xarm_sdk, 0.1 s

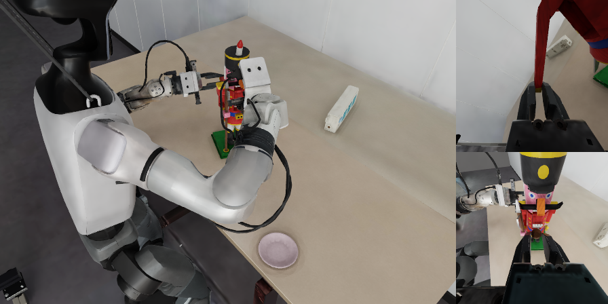R 311 -47 185, 26 83 -50, 96 -30 1, 18. L 366 131 136, 95 -30 0, -16 -51 -84, 11. Camera -66 -547 624, 40 61 -69, 83 -56 0
right.set_servo_cartesian([310.7, -46.9, 185.5, 178.4, -60.3, 74.2])
right.set_gripper_position(186)
left.set_servo_cartesian([366.1, 131.1, 136.2, -90.2, -32.6, -107.2])
left.set_gripper_position(114)

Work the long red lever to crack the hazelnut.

right.set_servo_cartesian([311.7, -45.3, 185.2, 178.6, -60.4, 74.0])
right.set_gripper_position(48)
left.set_servo_cartesian([366.1, 131.4, 136.2, -90.3, -32.6, -107.1])
left.set_gripper_position(0)
